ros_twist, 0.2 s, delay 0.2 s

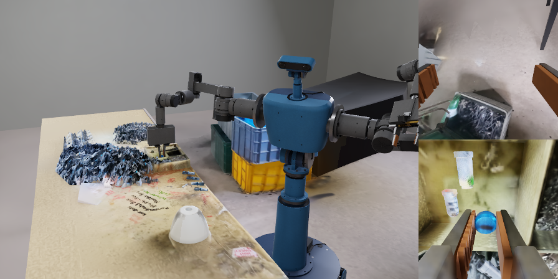R 282 -614 43, 0 0 -100, -80 60 0, 14. L 371 488 361, 67 0 -74, -38 -86 -35, 68. Base. Camera 1741 608 815, -79 -51 -34, -54 84 0

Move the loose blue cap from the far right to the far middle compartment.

right_twist: {linear: {x: -0.003, y: 0.000, z: -0.045}, angular: {x: 0.00, y: 0.00, z: 0.00}}
right_gripper: {position: 0.000}
left_twist: {linear: {x: 0.000, y: 0.000, z: 0.000}, angular: {x: 0.00, y: 0.00, z: 0.00}}
left_gripper: {position: 0.068}
cmd_vel: {linear: {x: 0.000, y: 0.000}, angular: {z: 0.00}}
